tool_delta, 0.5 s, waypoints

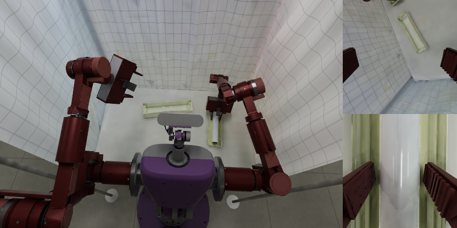R 309 1205 585, -5 92 -39, -99 0 13, 49. L -147 659 469, 35 83 43, -42 55 -72, 90. Camera 1235, 0 89 46, 100 -1 0

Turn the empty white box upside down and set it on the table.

R505500487500499500496 L500500500500500500498
